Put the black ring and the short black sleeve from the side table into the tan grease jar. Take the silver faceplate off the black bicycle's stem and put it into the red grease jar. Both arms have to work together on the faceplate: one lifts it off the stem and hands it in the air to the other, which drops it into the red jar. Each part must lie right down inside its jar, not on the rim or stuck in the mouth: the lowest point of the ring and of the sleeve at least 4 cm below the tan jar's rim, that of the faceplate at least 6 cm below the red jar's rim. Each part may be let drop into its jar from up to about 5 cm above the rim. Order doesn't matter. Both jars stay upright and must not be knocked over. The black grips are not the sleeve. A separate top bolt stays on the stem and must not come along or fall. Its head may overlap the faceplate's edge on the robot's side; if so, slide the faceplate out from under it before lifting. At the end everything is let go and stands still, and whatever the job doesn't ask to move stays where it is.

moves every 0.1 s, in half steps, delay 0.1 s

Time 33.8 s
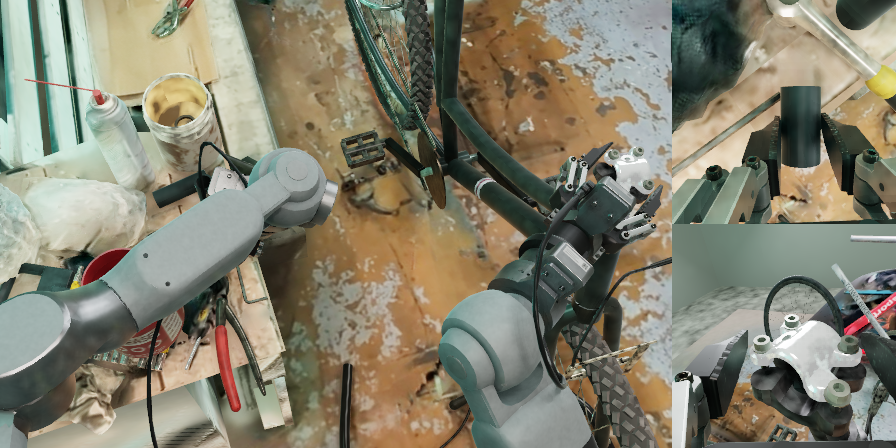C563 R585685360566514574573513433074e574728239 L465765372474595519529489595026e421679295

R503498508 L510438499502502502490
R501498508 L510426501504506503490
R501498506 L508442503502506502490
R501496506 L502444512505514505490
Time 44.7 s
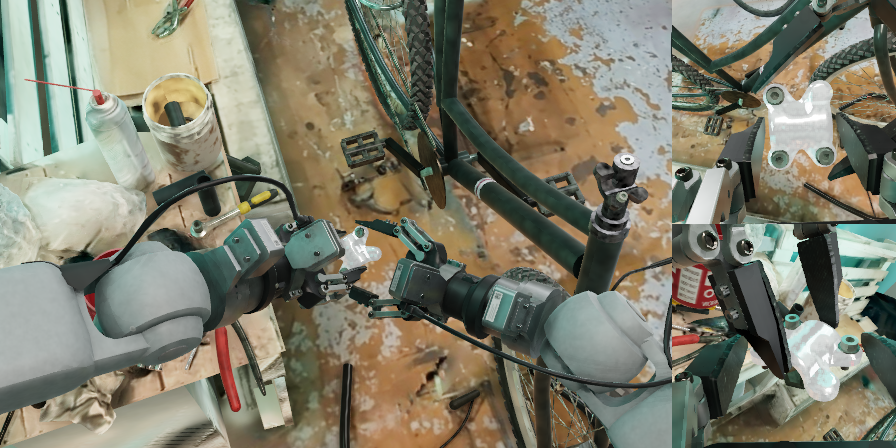C563 R502703337421535550531452582074e616684230 L501700336556568547549518415046e388613265

L502500500500500500481
hold
hold
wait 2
R498500500500500500523
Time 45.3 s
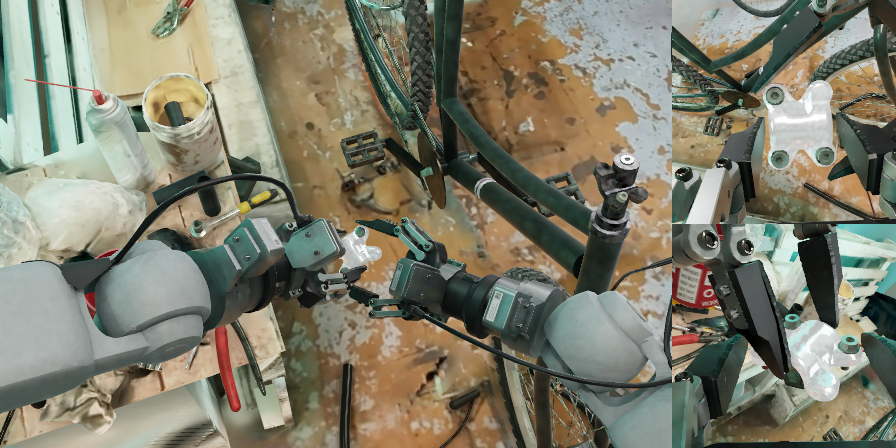C563 R502703337421535550531452582074e616684230 L501700336556568547549518415046e388613265

R498500500500500500523
R500500500500500500519
R502502502500500500505
hold
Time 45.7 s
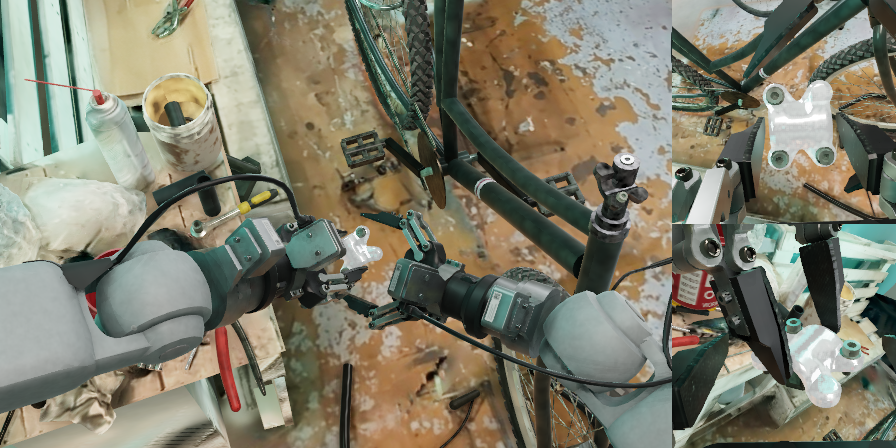C563 R501703337421535550530452582095e616684230 L502700336556568547549518415046e388613265

R502502502
R502502502
R521494491
R540486479
R551492471 L470490504
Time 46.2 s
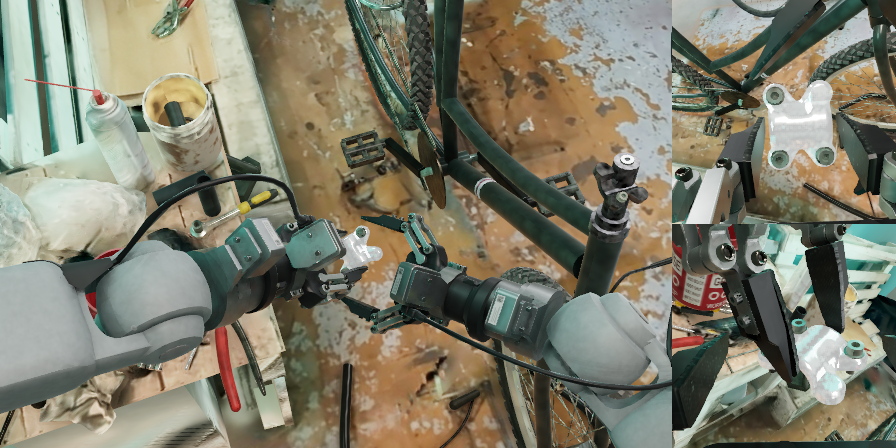C563 R503702335420535549530452583095e617683228 L502700336556568547549518415046e387613264

R546500466 L443480509
R525508479 L457484512
R521516479 L454492506500490498490
R526524470 L438498502498484496490
